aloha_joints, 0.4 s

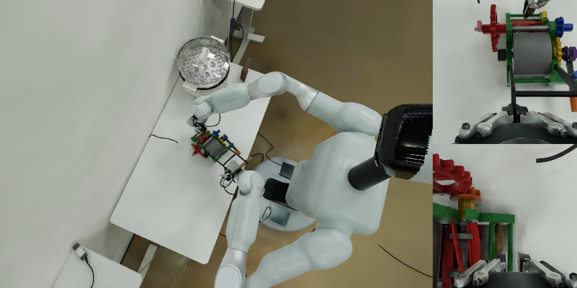R joints 19 76 -92 43 63 -32 -40, 638 -99 24, 10 22 -97, 90 -43 0, 18. L joints -22 -45 77 -126 -129 21 -62, 402 61 175, 39 -18 -90, -43 -90 -1, 6. Camera 390 213 1336, 9 -21 -97, -93 -37 0
[-0.392, -0.782, 1.339, -2.194, -2.243, 0.361, -1.085, 0.06, 0.333, 1.320, -1.607, 0.751, 1.102, -0.558, -0.690, 0.19]

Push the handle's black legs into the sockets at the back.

[-0.392, -0.782, 1.339, -2.194, -2.243, 0.361, -1.085, 0.00, 0.333, 1.320, -1.608, 0.754, 1.104, -0.556, -0.688, 0.18]
